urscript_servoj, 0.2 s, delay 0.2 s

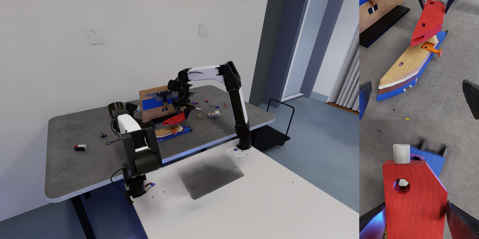R joints 35 107 94 -73 0 108, 305 -95 107, 1 2 -100, -96 -28 -1, 54. L joints -3 42 33 -34 47 37, 208 164 172, 44 -76 -48, -86 -50 0, 88. Camera -577 430 666, 75 -43 -49, -50 -87 0
servoj([0.6079, 1.8673, 1.6402, -1.2698, -0.0083, 1.8842]) # right
rq_move(100) # right
servoj([-0.0566, 0.7388, 0.5804, -0.5903, 0.8264, 0.6399]) # left
rq_move(1) # left

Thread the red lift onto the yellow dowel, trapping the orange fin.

servoj([0.7383, 1.8890, 1.6308, -1.2558, 0.0114, 2.1680]) # right
rq_move(218) # right
